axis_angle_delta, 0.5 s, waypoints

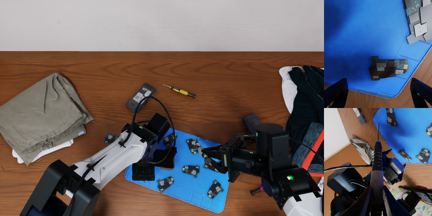R 235 -85 189, 36 77 -53, -69 -17 -70, 15. L 237 93 44, 0 1 -100, -100 -1 0, 76. Camera 23 35 837, 48 1 -88, 1 -100 0

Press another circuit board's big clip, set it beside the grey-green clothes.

right position: 0.0 0.0 0.0; rotation: 0.37 0.49 0.79 0.1; gripper: 0.0
left position: -1.2 0.4 -2.0; rotation: 0.03 0.05 1.00 8.9; gripper: 7.6
